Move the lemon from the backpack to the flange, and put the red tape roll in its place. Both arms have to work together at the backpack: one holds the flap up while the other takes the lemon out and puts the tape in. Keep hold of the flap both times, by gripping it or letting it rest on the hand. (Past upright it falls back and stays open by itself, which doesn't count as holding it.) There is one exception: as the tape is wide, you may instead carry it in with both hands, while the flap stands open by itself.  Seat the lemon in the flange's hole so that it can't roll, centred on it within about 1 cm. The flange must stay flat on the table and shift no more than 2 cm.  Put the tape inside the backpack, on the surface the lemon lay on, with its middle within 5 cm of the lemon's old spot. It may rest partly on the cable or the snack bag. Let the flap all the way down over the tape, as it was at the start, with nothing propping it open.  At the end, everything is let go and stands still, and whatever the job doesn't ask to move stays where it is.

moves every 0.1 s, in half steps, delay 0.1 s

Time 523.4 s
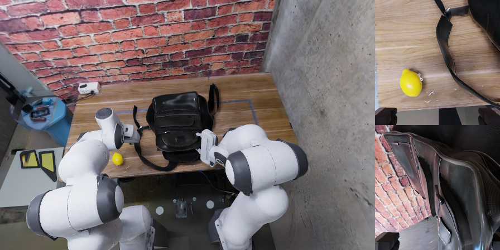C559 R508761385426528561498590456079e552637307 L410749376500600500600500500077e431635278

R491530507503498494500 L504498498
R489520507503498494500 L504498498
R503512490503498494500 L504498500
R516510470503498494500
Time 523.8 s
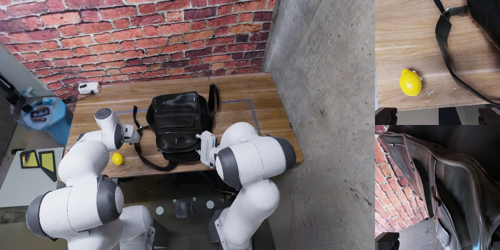C559 R508763385426527561498590457079e548638310 L411749375500600500600500500077e431635277

R540498450501500494500
R562482435
R574462434
R579442443
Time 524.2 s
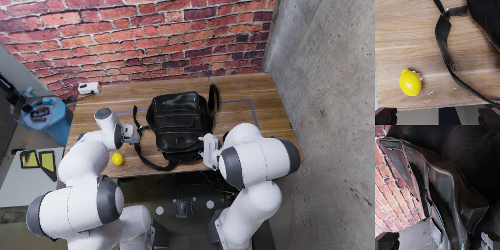C559 R514764380427531561501589455079e554637306 L411749375500600500600500500077e432635277

R564440455506498503500e643494380
R545448463508498503500e613502392
R522466470506498501500
R507486477
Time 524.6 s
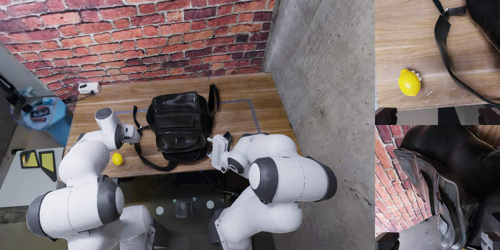C559 R524756376427528563497590457079e569636295 L411749375501600500600499500077e432635277

R496498481500494496500
R496504483501492494500
R498506486499492494500
R498506486499494494500
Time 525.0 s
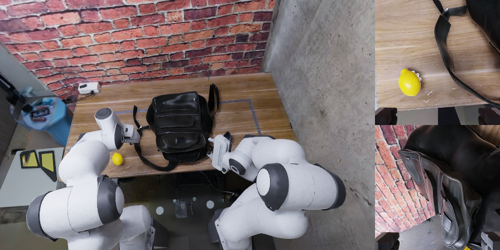C559 R523755376427527563497591458079e573637291 L411749375501600500600499500077e432635277

R499506488499494494500
R499506488499494494500
R499506488499494494500
R499506488499494494500
R499506488499494494500
R499504490500496496500
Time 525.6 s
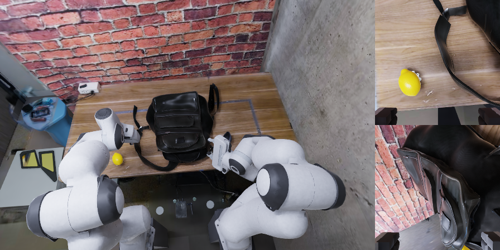C559 R523756375427528562498590457079e573637291 L411749375501600500600499500077e432635277

R501502492
R501500494
R502498496
R502498496
R502498496
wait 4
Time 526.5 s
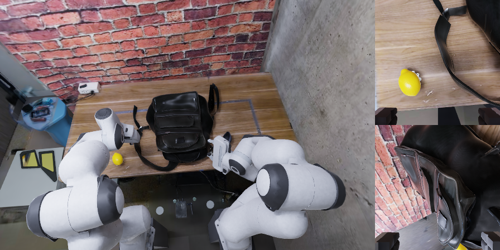C559 R523757374426529561500590457079e573637291 L411749375501600500600499500077e432635277

hold
hold
hold
hold
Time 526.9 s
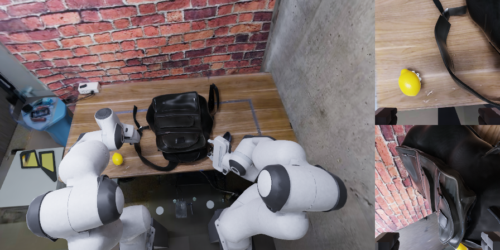C559 R523756374426528561500591458079e573637290 L411749375501600500600499500077e432635277

hold
hold
hold
hold
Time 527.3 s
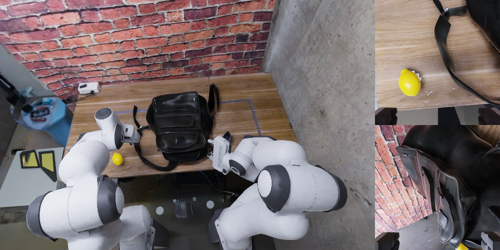C559 R523756374426528561500591458079e573637290 L411749375501600500600499500077e432635277

hold
hold
hold
hold
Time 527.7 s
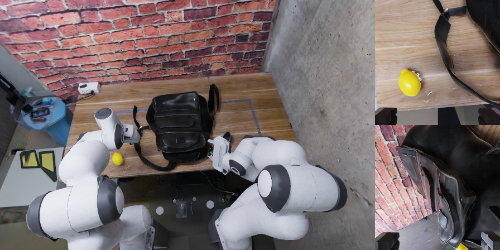C559 R523756374426528561500591458079e573637290 L411749375501600500600499500077e432635277

hold
hold
hold
hold
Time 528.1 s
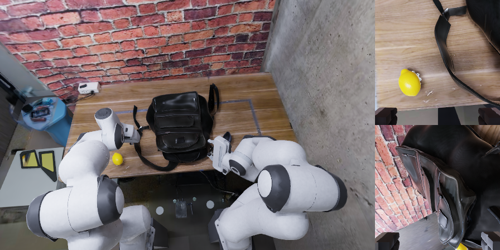C559 R523756374426528561500591458079e573637290 L411749375501600500600499500077e432635277

done
